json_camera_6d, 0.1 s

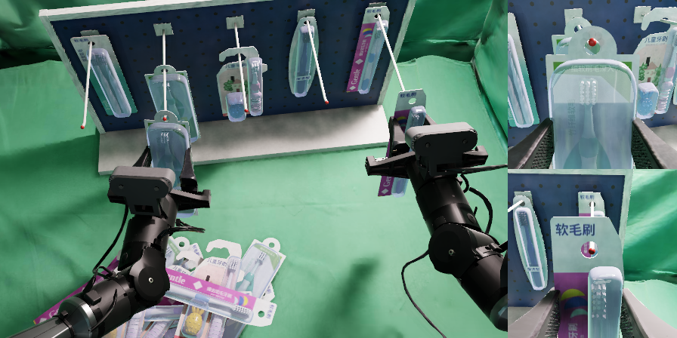R 227 -65 748, -10 -74 67, 99 -11 3, 40. L -130 -19 774, 7 -81 58, 100 5 -5, 54. Camera 908, -2 -49 -87
{"right": {"position": [0.227, -0.065, 0.748], "rotation": [-0.050, -0.664, -0.746, 0.994, -0.109, 0.030], "gripper": 0.040}, "left": {"position": [-0.130, -0.019, 0.774], "rotation": [-0.009, -0.587, -0.810, 0.997, 0.052, -0.049], "gripper": 0.054}}

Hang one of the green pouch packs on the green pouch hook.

{"right": {"position": [0.227, -0.065, 0.748], "rotation": [-0.050, -0.663, -0.747, 0.994, -0.108, 0.029], "gripper": 0.029}, "left": {"position": [-0.130, -0.037, 0.788], "rotation": [-0.014, -0.551, -0.834, 0.997, 0.050, -0.050], "gripper": 0.043}}
